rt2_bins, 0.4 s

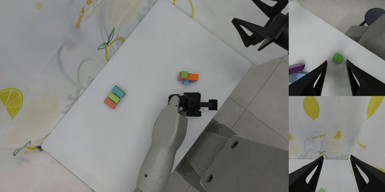R 354 -328 437, 99 1 -11, 1 -100 0, 74. L 216 -145 47, -47 -33 -82, -58 81 1, 53. Camera 406 17 839, 4 -6 -100, -79 -61 0

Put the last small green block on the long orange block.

0 128 128 128 128 128 128 43 119 129 129 127 129 50 103
